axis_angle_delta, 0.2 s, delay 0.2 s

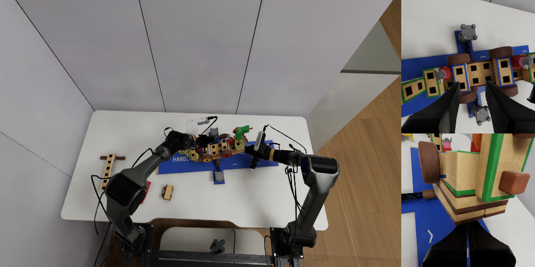R 389 -146 88, 37 84 -41, 93 -30 23, 0. L 376 43 179, 39 -39 -84, -5 -91 40, 33. Camera -82 42 1089, 48 1 -88, 2 -100 0

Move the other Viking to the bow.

right position: 0.0 0.0 0.0; rotation: 0.42 0.84 -0.34 0.1
left position: -0.3 4.4 -3.1; rotation: -0.04 0.31 0.95 19.8; gripper: 3.3
